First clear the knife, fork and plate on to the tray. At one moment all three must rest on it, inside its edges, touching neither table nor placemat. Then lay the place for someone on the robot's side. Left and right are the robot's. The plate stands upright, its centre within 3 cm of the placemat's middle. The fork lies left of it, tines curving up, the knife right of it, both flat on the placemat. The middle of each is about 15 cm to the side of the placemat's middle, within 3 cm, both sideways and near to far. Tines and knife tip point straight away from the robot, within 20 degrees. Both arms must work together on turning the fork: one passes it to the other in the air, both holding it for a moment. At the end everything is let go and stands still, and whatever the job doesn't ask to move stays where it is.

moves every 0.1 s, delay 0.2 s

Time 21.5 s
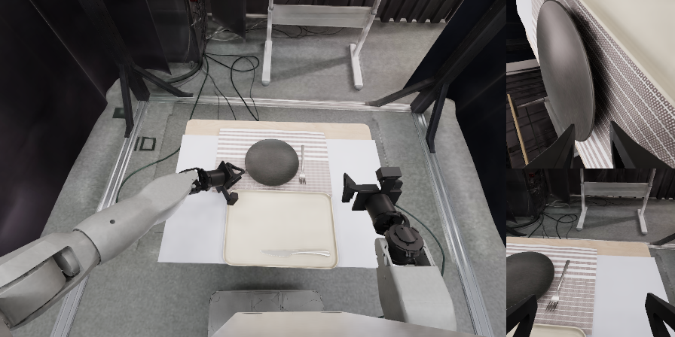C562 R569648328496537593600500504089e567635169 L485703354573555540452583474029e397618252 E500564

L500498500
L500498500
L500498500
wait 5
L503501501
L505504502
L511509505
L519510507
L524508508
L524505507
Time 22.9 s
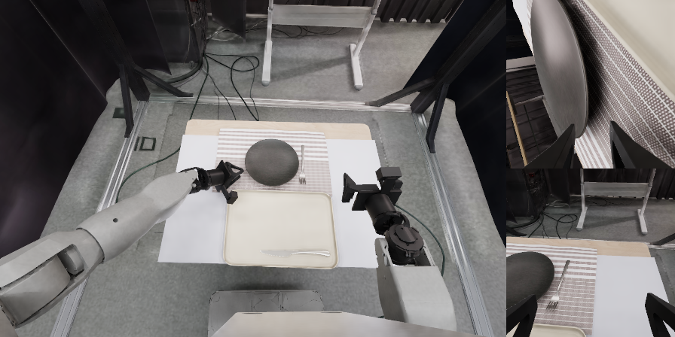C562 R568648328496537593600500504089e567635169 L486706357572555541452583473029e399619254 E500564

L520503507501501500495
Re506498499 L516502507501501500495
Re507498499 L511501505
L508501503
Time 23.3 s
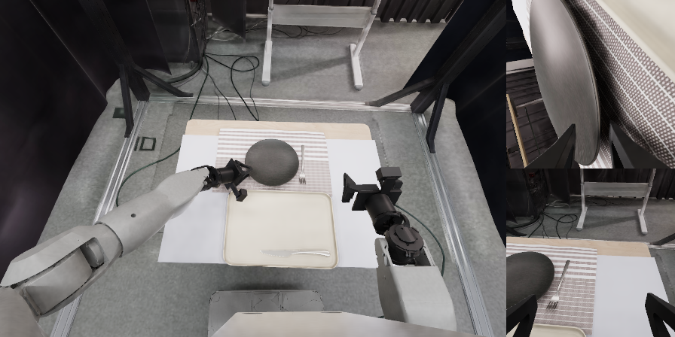C562 R568648328497537593600501503089e567635169 L493708360573555541452584474024e406621257 E500564

R501498500 L505500500500500501476
L503500499500500501476
L502499499500501500489
L500501498499501501495
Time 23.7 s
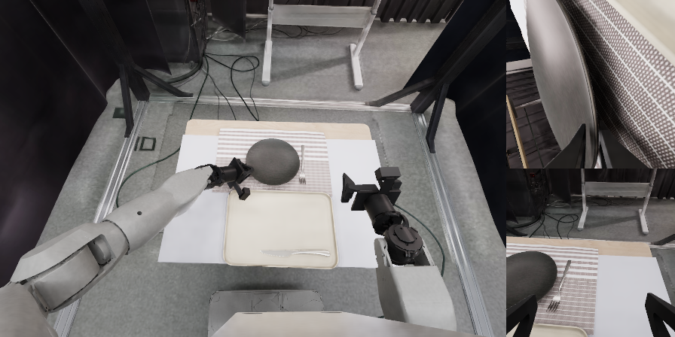C562 R568648328496537593600501504089e568635169 L495708361573554541453584474005e408622258 E500564

R501498500 L501501498499500501495
L501502498499500501495
L501496497501500498495
L501490497502500496495
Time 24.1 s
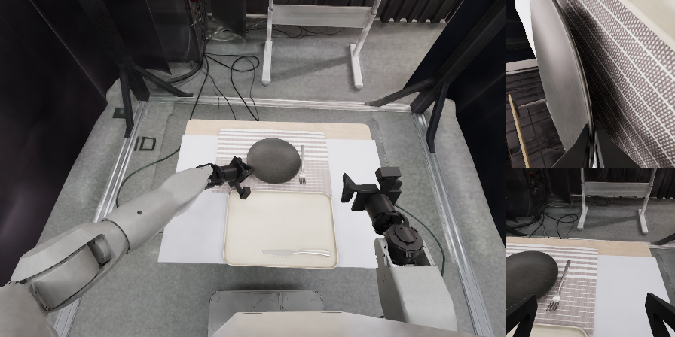C562 R568648328496537593600501504089e568635169 L495707361574554541453584474005e408622258 E500564

R500499500 L500479495505500491496
L500471492507500487496
R495507506498501500460 L496472481507500486497
R491515511496501500460 L496474474505500489497
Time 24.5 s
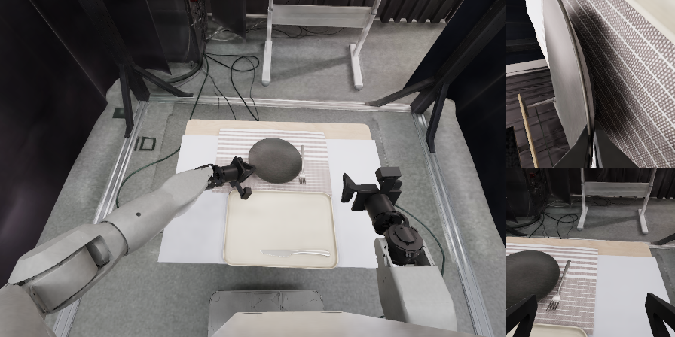C562 R568648328496537593600501504089e568636170 L497703359578545543459589480004e405622255 E500564

R482527520493501500460 L496482459503500493497
R480533527492502500474 L495486450502499495497
R475538531491503501491 L494490444501499496497
R475538532491503501500 L493493441
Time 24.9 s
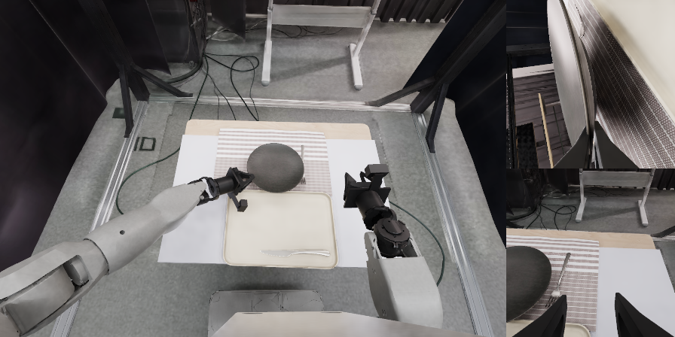C562 R563659333498545589600500502032e565638176 L495698345582537545467593484004e396620245 E500564

R474539532490503501500e487509542 L493493441
R474539532490503500500e490508543 L494491442e477489462
R474538532491502500500 L495490444e480489463
R477538532491503500500 L495490446501500497497
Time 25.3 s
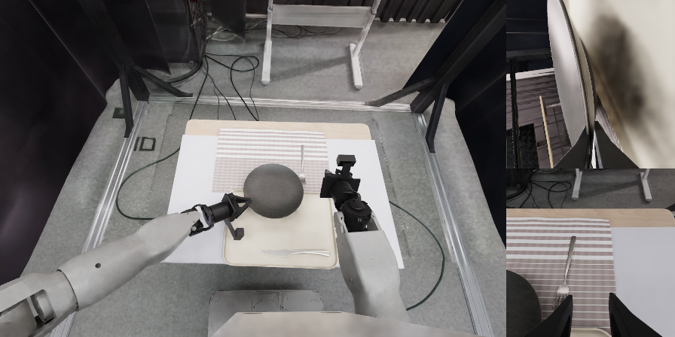C562 R552676344501557582600501498030e558642191 L492699320582538544466592483004e387617232 E500564

R476537531491503501500 L497496449
R473534530491502501500e489501545 L498499458501500497497
R478523523494502501500e499500535 L498500476501499497497
R485514518496500501500 L501498487501499497497
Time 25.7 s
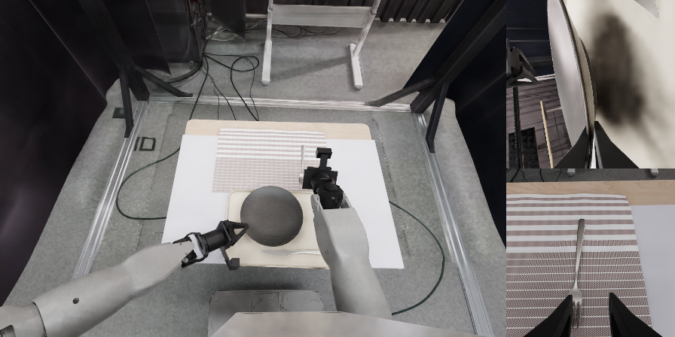C562 R545693355506568573600500492030e553644206 L490701301581538544466592483004e381614221 E500564

R501507509 L503493498502499497497
R504501504 L503491503502499497497
L504490503502500497497
L504490503502500497497
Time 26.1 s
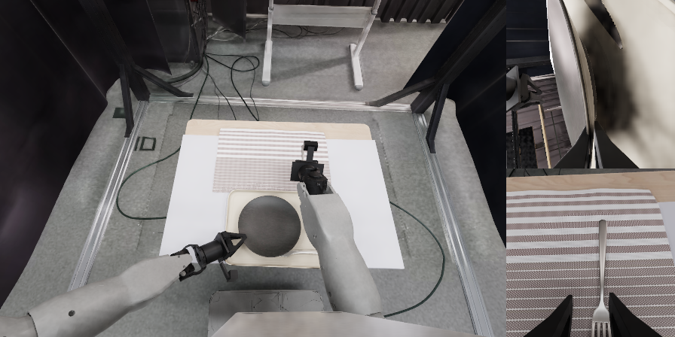C562 R540695361504569572600501493030e551644215 L489703297581539544466592482004e380613219 E500564

L504490503502500497497
L504490503502500496497
L503493503
L501495502
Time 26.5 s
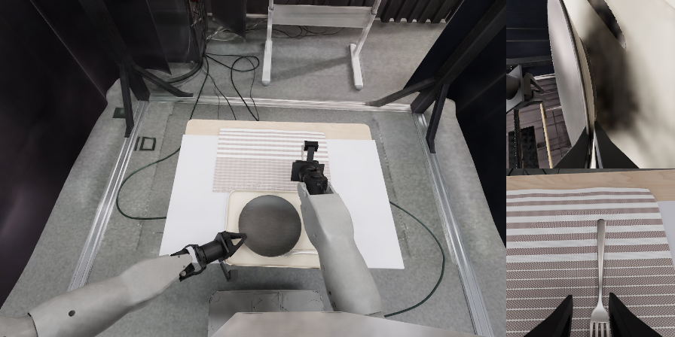C562 R540695361505570572600501493030e552644215 L490702297582536544468593483004e380613219 E500564

L500496502
L500496501
R499498500 L500497501
R499498500 L500498500
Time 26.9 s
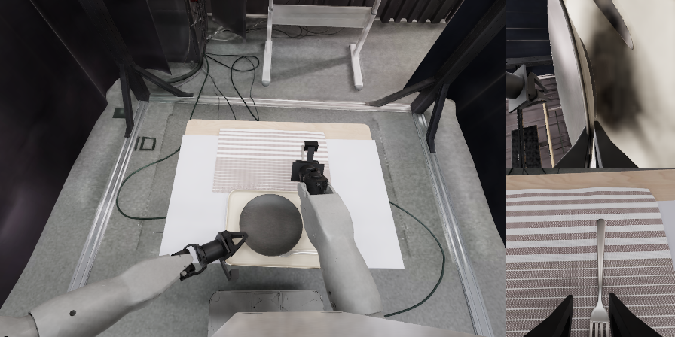C562 R540695361505570572600501493030e552644215 L490701297582535545469594484004e380613219 E500564

L500498501
L500498501
L500498501
L500498500
L500498500
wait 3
R500498500
R502503503 L499500500499500502497
R503507507500501500500 L498501500498500503497
R505516516500502500500 L497504499497500505497
R507521523501503500500e511498527 L497504498497500506497
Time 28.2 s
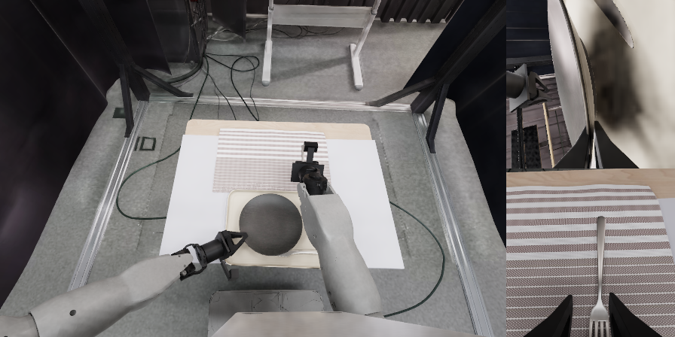C562 R540699359505571570600500493030e552644217 L490702297581538544467593483004e380613219 E500564

R508518527502503500500e514498531 L496507498496500507497
R510516526 L495508497495500508497
R510516516 L495508497495500508497
R505514508 L495509496495500508497
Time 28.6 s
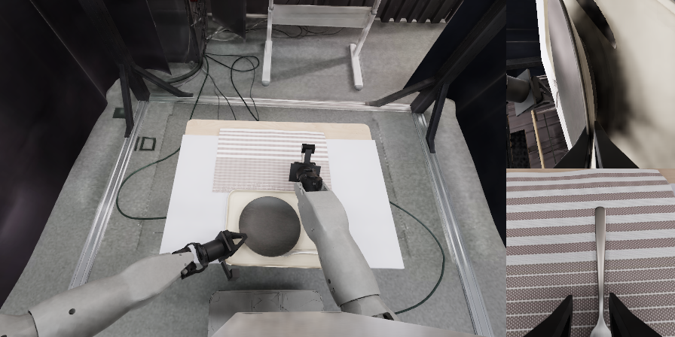C562 R542709367507571570599500489030e554644223 L489705297578546542459589478004e380613220 E500564

R500507505 L493510496496499507497
R500504503 L493509496496499507497
R500504500499500500470e508498504 L493508495497500505523
R500503499499500500470e508498503 L493508495498500504523
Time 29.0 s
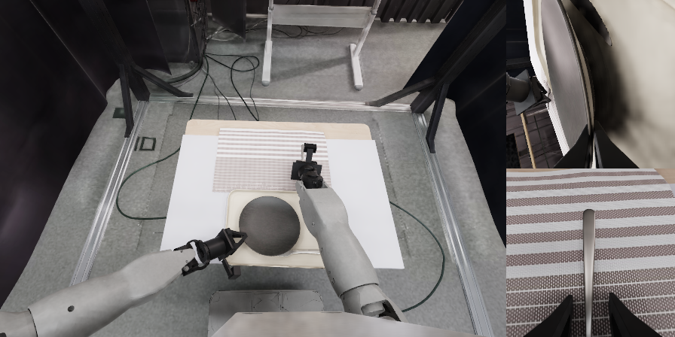C562 R544712370508569572599500489030e555644228 L490705298575551541455586476004e380613221 E500564

R505501500500501499483 L494507495498500503518
R506500500500501500494 L496505495
R506500499499501500494 L496505495
R503500499499501500494 L497503496
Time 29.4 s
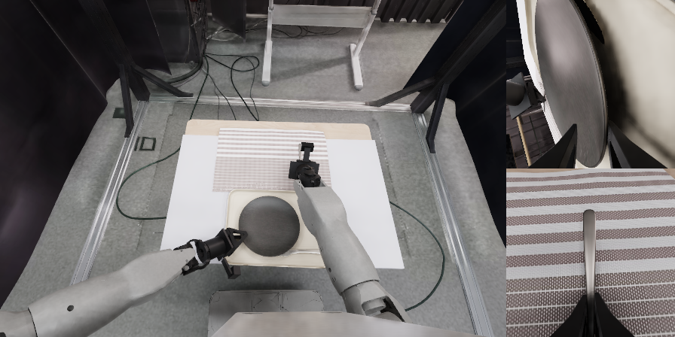C562 R542712371507569572599501490007e556644229 L488706298574554541452584474025e380613221 E500564

R503500499 L498501497
R503494499 L497500497
R502488499 L495499497
R501475496500499500494 L491498495
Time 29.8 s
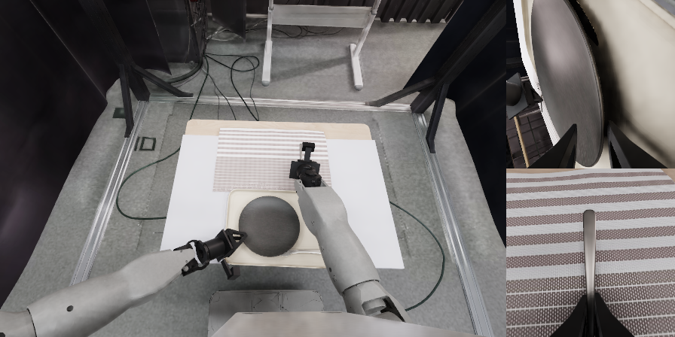C562 R543712370507570571599501489007e557644228 L488707297573555540452584474025e379612221 E500564

R497467494e511501486 L488497494
R496465483502494501494e522501474 L487496492
R498471471502489501494 L487496490
R502483452501484501494 L488493491
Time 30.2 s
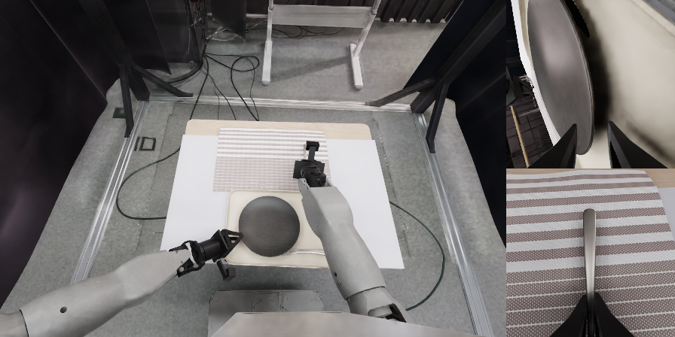C562 R545704367507571570600499491007e562644222 L483706296573555540451583474025e377610220 E500564

R504494438500481500494 L489491492
R507498432500480500494 L490489494
R506496432500480500494 L492488495
R503491432501479500494 L494490496
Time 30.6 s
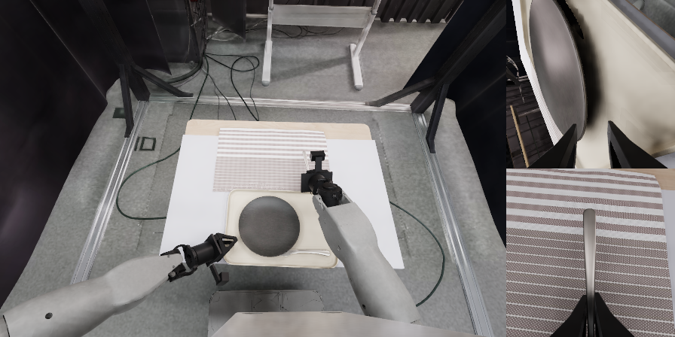C562 R547701347491571570599500513007e579643206 L479704293573556540451583474025e373606218 E500564

R502490434502478501494e561472454 L496492497
R501492455501485501494e541479470 L498495499
R501496459501487500494e534479475 L500497500
R498498458501487501494 L500498501
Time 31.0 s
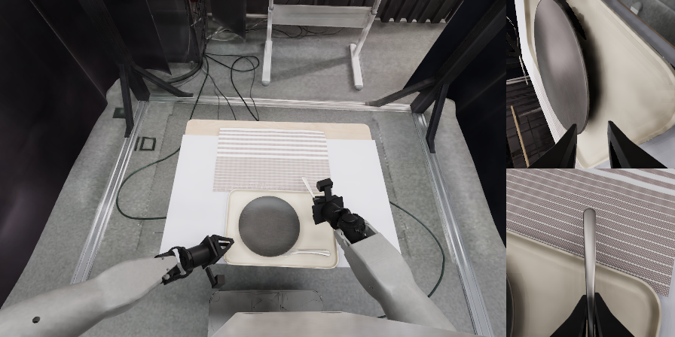C562 R549701324475572565593500536007e598636191 L478702291573556539451583474025e371603217 E500564

R494498468501491502494 L500497501
R494500479501495501494 L501497501
R495498492 L501498500
R493495498 L501498500
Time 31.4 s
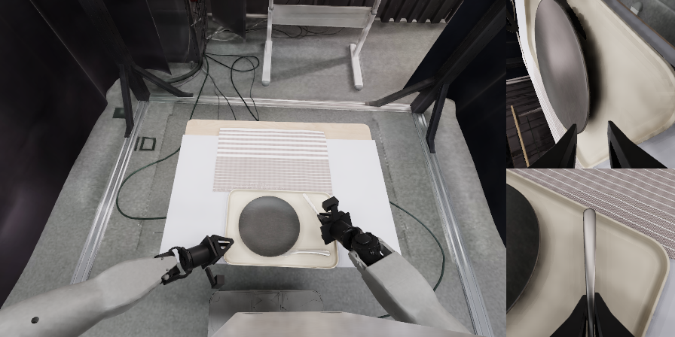C562 R552702312469572562589498546007e608631184 L478702292573556540451583474025e371603217 E500564

R492494501
R492493502 L500498500
R492493502 L500498500
R492493502
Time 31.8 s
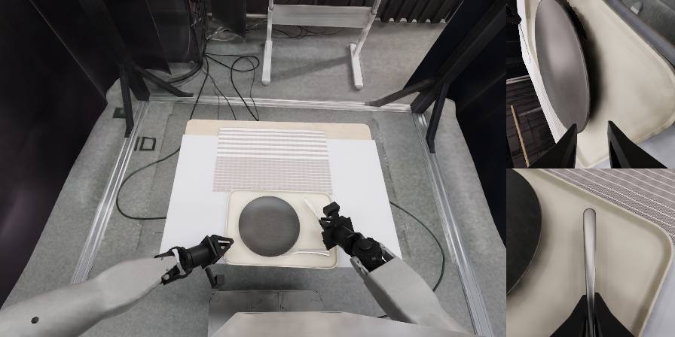C562 R552703310469572562589498546007e609630182 L478702292573556540451583474025e371603217 E500564

R494495501
R496496501
R497496501
R499496501 L500498500
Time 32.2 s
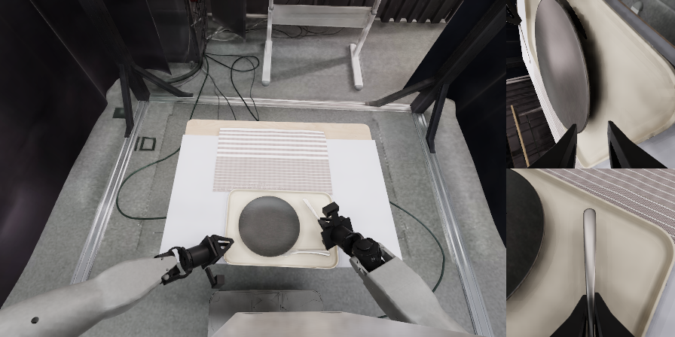C562 R551703310468572562588499547007e609630182 L478702291573556540451583474025e371603217 E500564

R499496501 L500498500
R499497501
R500498501
hold
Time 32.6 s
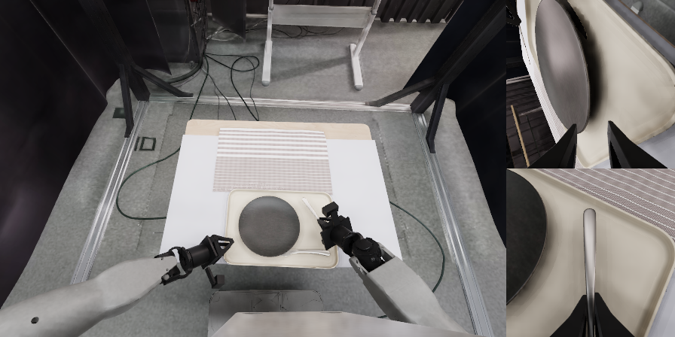C562 R550703311468571562588499547007e609630182 L478702291573556540451583474025e371603217 E500564

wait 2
R498503501
R497506503
R494512507
R494518510
R495518508
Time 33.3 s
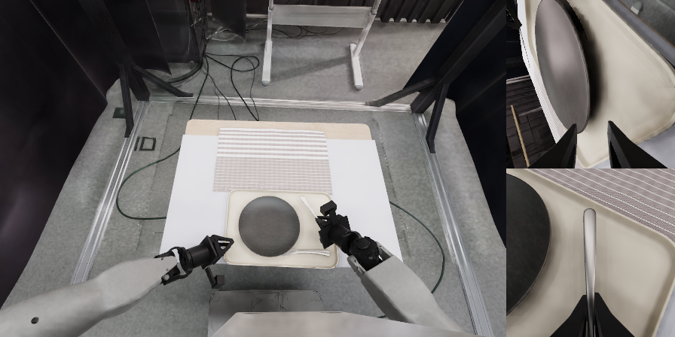C562 R548704312467570563588499547007e607631184 L478702291573556540451583474025e371603217 E500564

R497514506
R500509503
R501507501
R501503500499500500522
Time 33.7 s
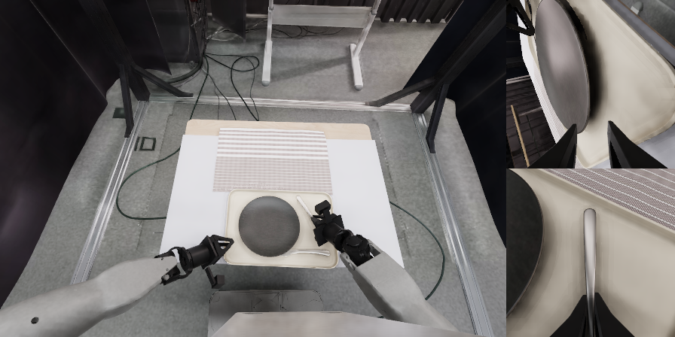C562 R547710315467571563588499547007e605633187 L478702291573556540451583474025e371603217 E500564

R500500500499500500522
R500499500500500500518
hold
hold
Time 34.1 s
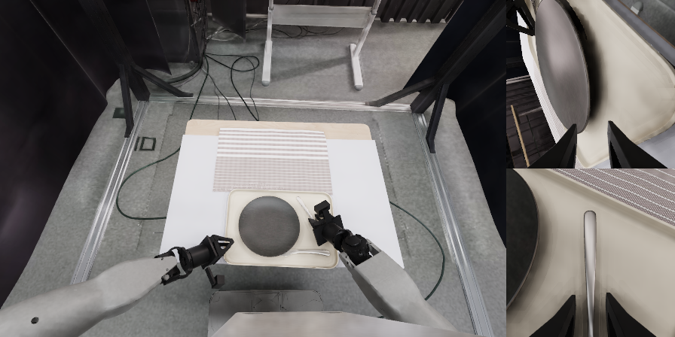C562 R547711315467571563588499547026e604634187 L478702291573556540451583474025e371603217 E500564

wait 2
R501497498
R501493497
R503485495
R503479494
R503477492
R507479491
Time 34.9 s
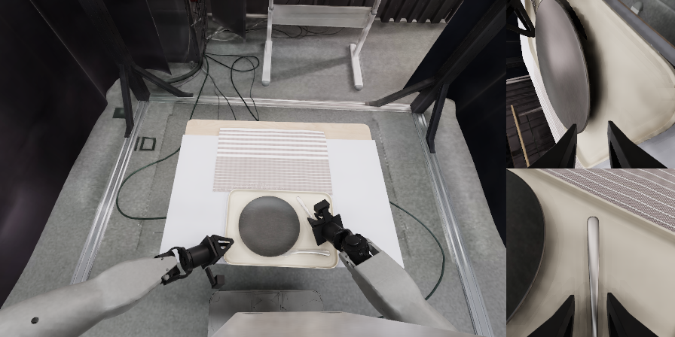C562 R545706315466570563588500548026e605633186 L478702291573556540451583474025e371603217 E500564

R506483493
R504487495
R502494496
R502497497
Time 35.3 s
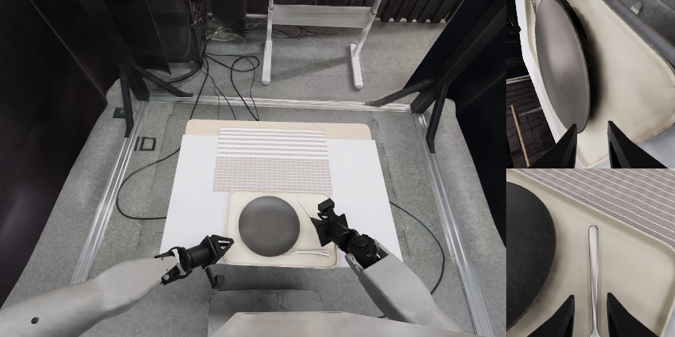C562 R547700313466570563588500548026e607631183 L478702291573556540451583474025e371603217 E500564

R502499498
R502499498
R502499499
R502498499
R501498499
hold
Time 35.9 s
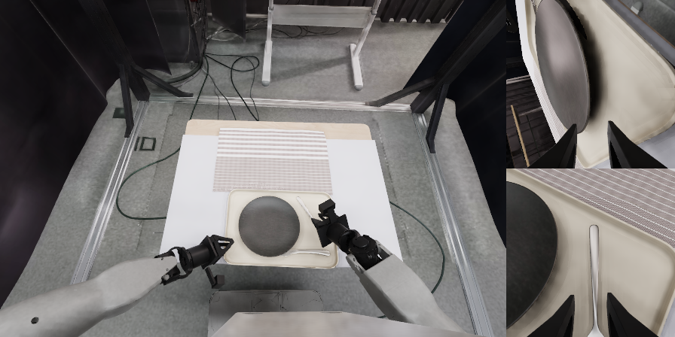C562 R547700312466570563588500548026e608631183 L478702291573556540451583474025e371603217 E500564

hold
L500498500
hold
hold
L500498501
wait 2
R499502503 L504501502
R499506505 L507503503
R498513510500501500500 L514508506
R497519513 L521513508501500499500
R495517514 L525511512
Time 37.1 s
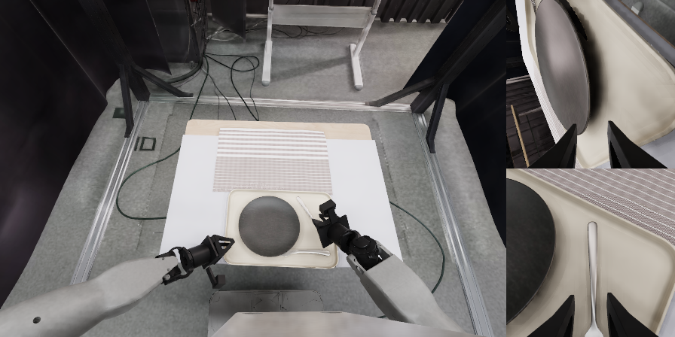C562 R548703312467571562588500547026e607631184 L479703292573556540451583473025e373606218 E500564

R494514512 L526507513
R498511507 L522504512
R499510503 L518503511
R498506502 L512502507
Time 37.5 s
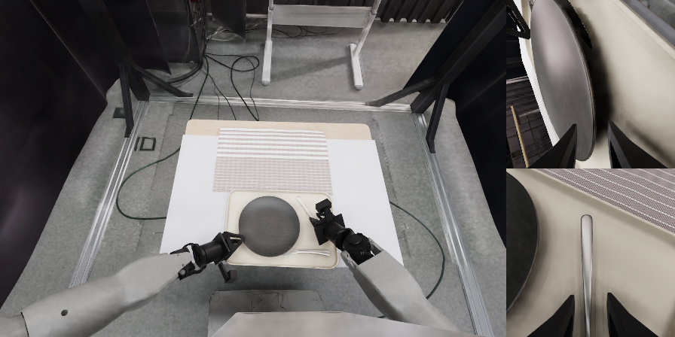C562 R547710315468571562589499546026e605633187 L488707296574554541453584474025e379612220 E500564

R498504502 L508501504
R498501502500500501473 L503500502500500501474
R498501501500500501473 L501499501500500501474
R500501501500500500486 L501498502501500500487
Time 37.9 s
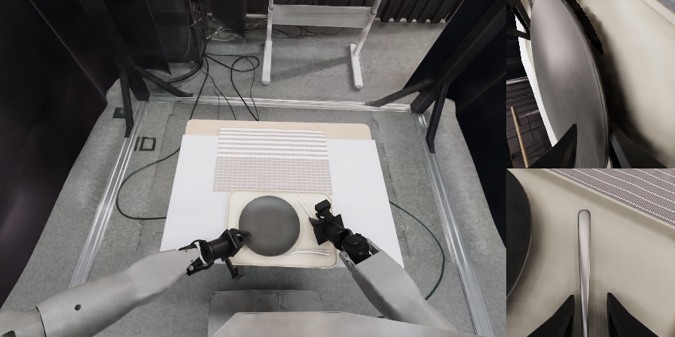C562 R547712316466570563588500547014e604634188 L491708298573555540452583473013e382615221 E500564

R501501501500500499494 L499501501500501501495
R501500501500500499494 L498503500499500501495
R501500501500500499494 L498502500499500501495
R502496500 L498497499501500499495
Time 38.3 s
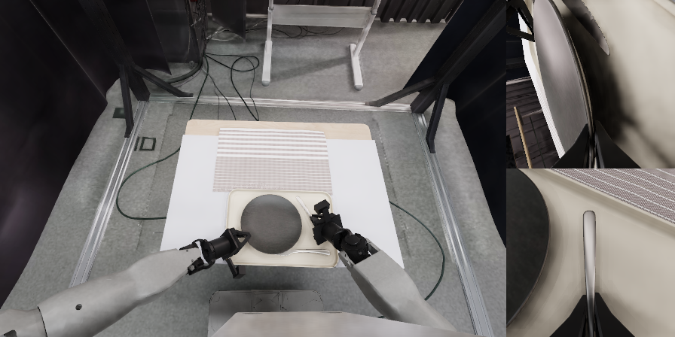C562 R546712316466570563588500547007e604634188 L492707299574553541453585475005e382615221 E500564

R503492500 L498491500502500496495
R504483499 L499479504505500490495
R503474499 L501469507507500486496
R503468501 L502469521507500487496
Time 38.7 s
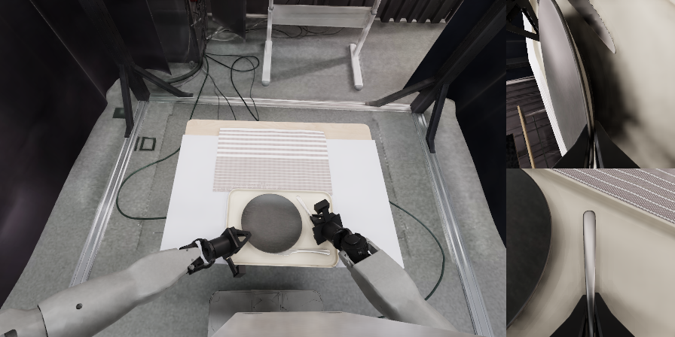C562 R547711316467571562588500547007e604634188 L492705299576549542457587477004e382615221 E500564

R504470499500498501494 L505471534506501489496
R503477498500495501494 L508477553505500492496
R502481499501493501494 L512477568505499493496e522514526
R503485500501492501494 L514480572504500495496e527516530
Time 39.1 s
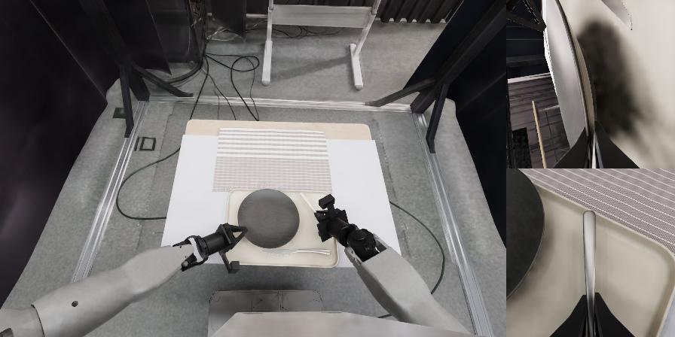C562 R549702316466571562588500548007e608632187 L490702307580541544464591480004e383615224 E500564

R502486500501491501494 L515482568503500495496
R502486500500491501494 L514485564502500495496
R502485502501491500494 L513484566503500496496
R501484503502491501494 L513482568503500496496
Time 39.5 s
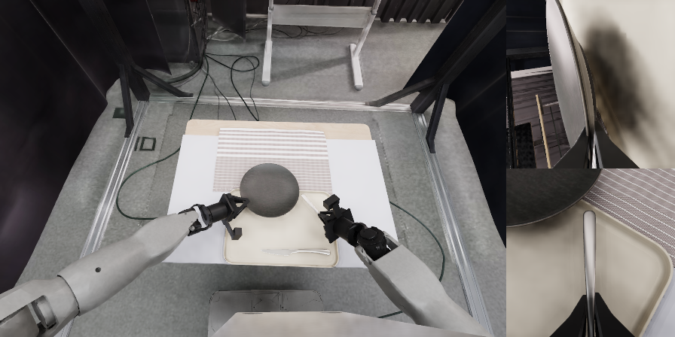C562 R552700315460572557582501557007e615629189 L492701332580540544465592481004e392621235 E500564

R500485503502491501494 L513480569504500495496
R501486502501491501494 L512485562503500495496
R500485502501491501494 L512491552503500495496
R501486503501493500494 L511493534503500495496
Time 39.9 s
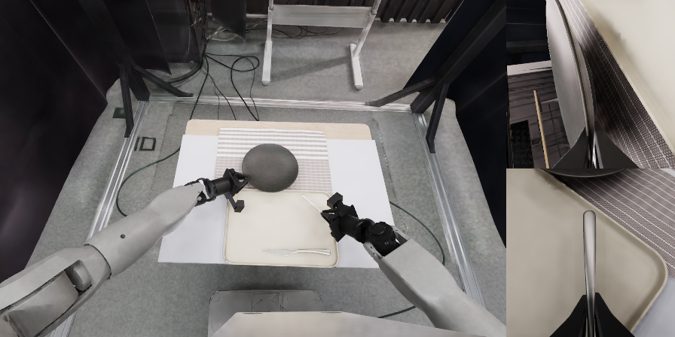C562 R552697315454572552575501566007e622626193 L493702355580540545465592481004e403624248 E500564

R499488502501495500494 L510494520502500496496
R497491501501497501494 L509491509502501496496
R495493500 L507489505502501496496
R495493500 L506485504502500495496
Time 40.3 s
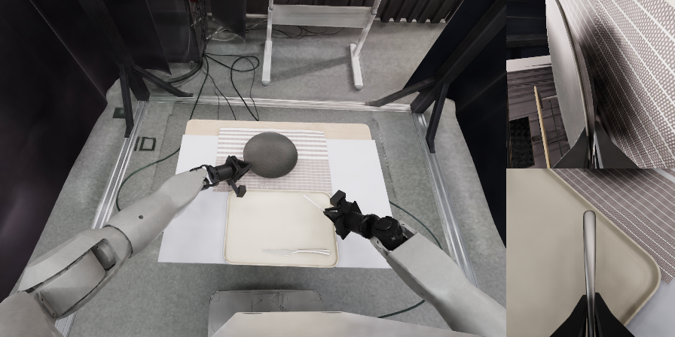C562 R554695316451572549571500570007e625624195 L494705364580540545465592482004e410625256 E500564

R496493500 L506483505502500495496
R496493500 L506483505502500495496
R497494500 L506484505503500495496
R498496500 L504487504502500497496
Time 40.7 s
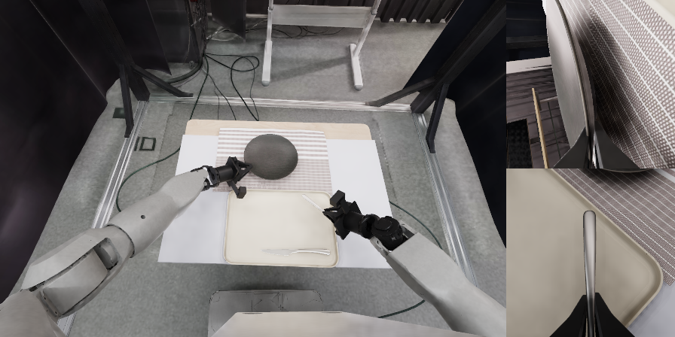C562 R553695315450572549571501571007e626623195 L494705363581539545466592482004e411625256 E500564

R499497500 L503492503
R500498500 L502494502
R500498500 L500496502
R500498500 L500497501
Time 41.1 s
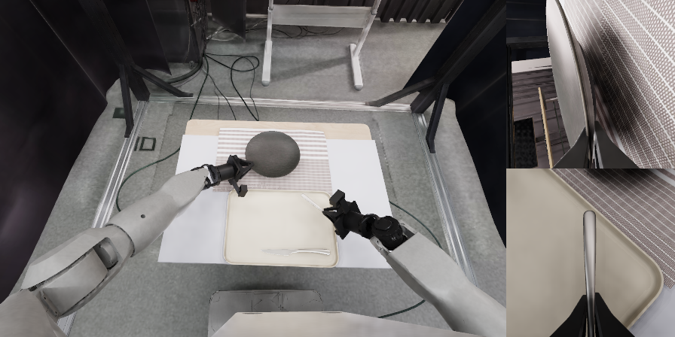C562 R553694315450571549570501571007e626623195 L495702364581536545468593483004e411625256 E500564

R500498500 L500498500
hold
L500498500
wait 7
L500500500499500501496
L500503500498500503496
L499508499496500507496
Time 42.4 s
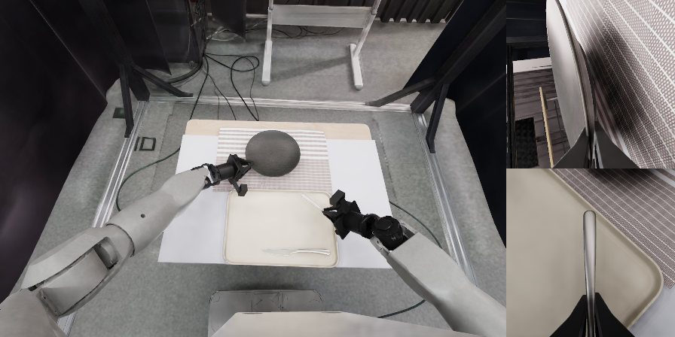C562 R553694315450571549570501571007e626623195 L495702364582536545468593483004e411625256 E500564

L499510499495500509496
L500510499495500510496
L500510500495500510496
L499510499496500508496
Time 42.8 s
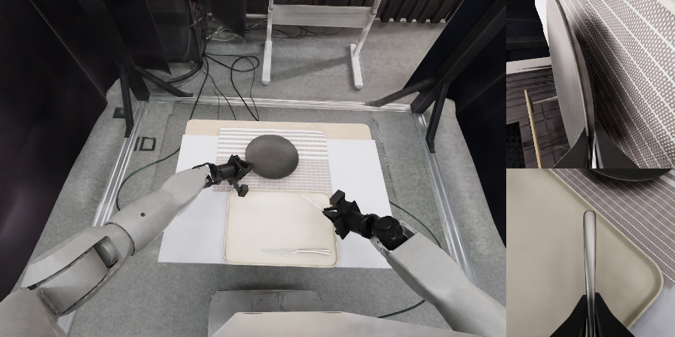C562 R553694315450571549570501571007e626623195 L495706364577547543459588477004e411624257 E500564

L497511498496500507496
L496511495497500505522
L496510494498500505522
L496508495499500503517
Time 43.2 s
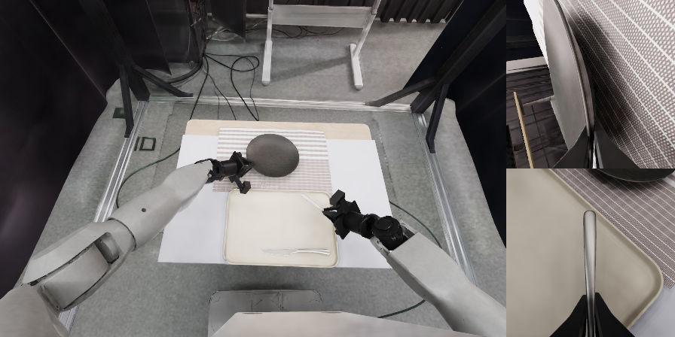C562 R553694315450571549570501571007e626623195 L496706365575552541455585474008e412624259 E500564

L497507495
L498507494
L498506495
L498503497
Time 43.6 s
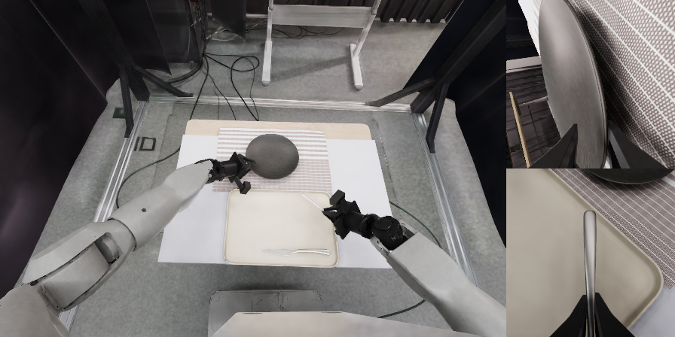C562 R553694315450571549570501571007e626623195 L495707365574553541453585474025e412624259 E500564

R497498501500498500494 L495500497
R495499501500496500494 L492499496
R492499504501493500494 L484495491
R490498507501490499494 L476490487
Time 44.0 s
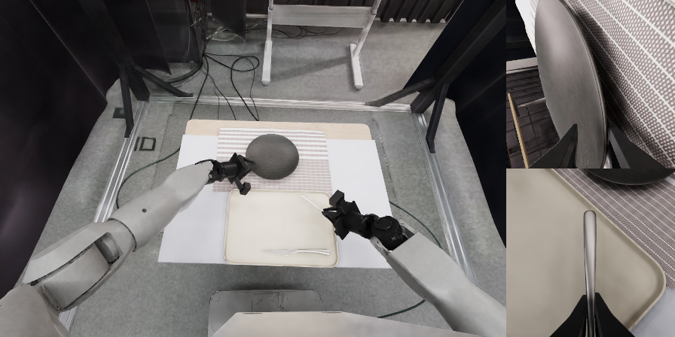C562 R551694315448571547568502573007e626623197 L495707364574554541453584474025e410623257 E500564

R489498508501488499494 L470482484
R490497510501488499494 L468475484498499501500
R490497511502488500494 L477474481493497500511
R489497510502488500494 L487477478489495500511
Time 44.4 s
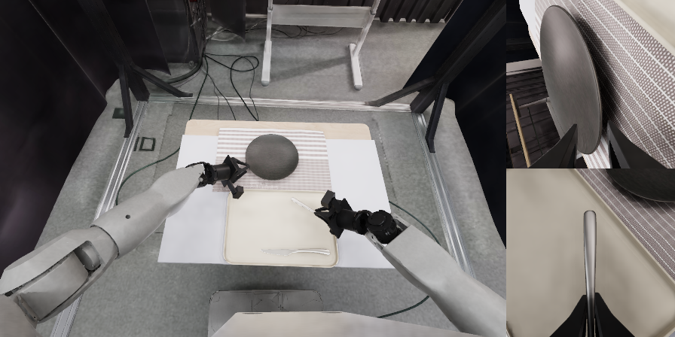C562 R544694315440571538555502584007e628623204 L487701359574554540453584473025e401621253 E500564

R488498509501488499494 L503486472483492499507
R487498509501488499494 L515491468478490497500
R487497511501488500494 L522494467476490496500
R488497511501488500494 L520495467476490497500
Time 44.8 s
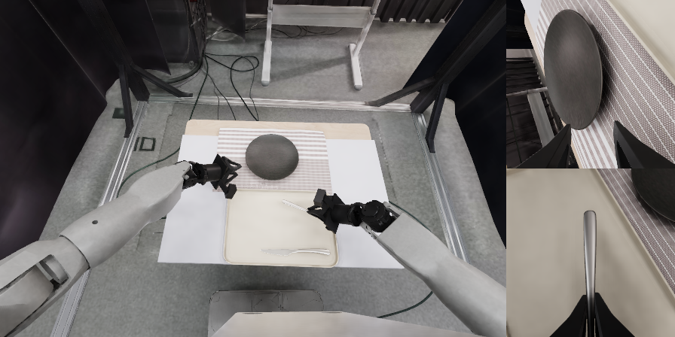C562 R538694316434571527539501592007e628623213 L485694351570562536459576449035e393618247 E500564

R488497511502488500494 L518494470476489497500
R486497510502488500494 L519491471477489497500e506508486
R486498510501488500494 L520493470477489497500e508509486
R484497510501488500494 L523494467476489496500
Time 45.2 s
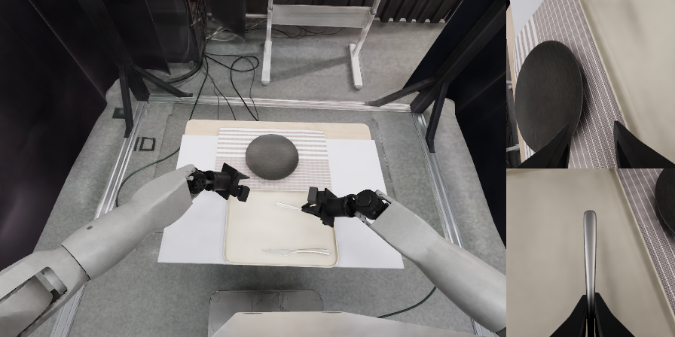C562 R535695317431571515521500598007e627624222 L491692339568569524472554421035e394620242 E500564

R484496511501488500494 L522496465475490496500
R485496510501489500494 L521494468476489497500
R489497509501492500494 L519493472478489497500
R492497508501495500494 L519492472479490497500
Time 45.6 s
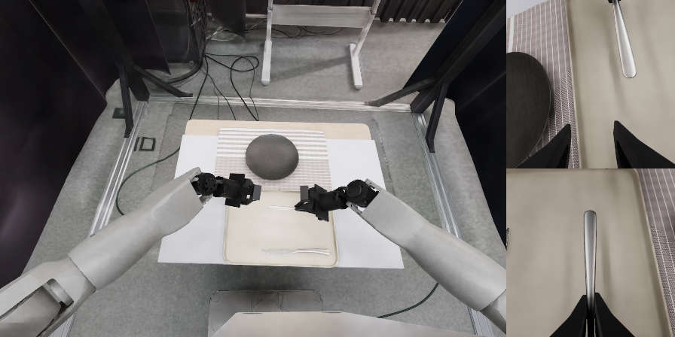C562 R529695319430571502504501600007e624625230 L499691327568572511489525404035e397623238 E500564

R496498504 L515495477484493498500
R498498503 L511497484489496498500
R499499501 L505497493494498499500
R499499501 L501498498
